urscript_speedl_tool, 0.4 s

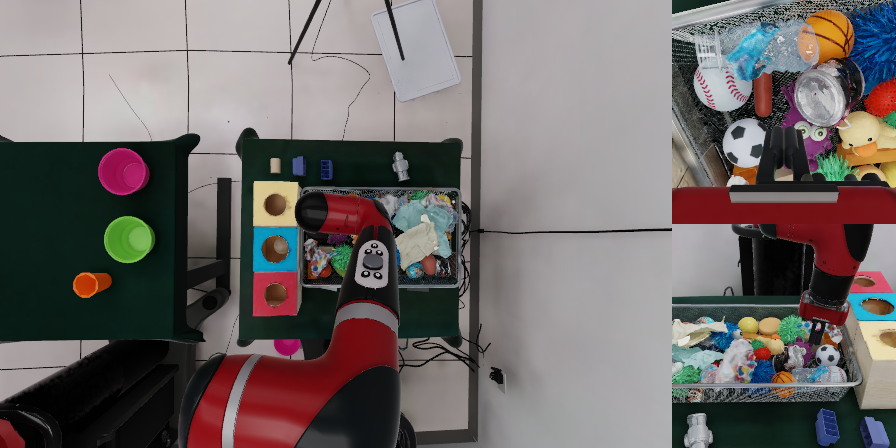R -1 916 24, 13 99 -3, 96 -14 -23, 0. Camera 1036, 2 100 1, 100 -2 0

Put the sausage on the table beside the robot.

speedl(in_tool([-0.002, -0.027, 0.122, 0.00, 0.00, -0.01]), a=5)
rq_move(254)
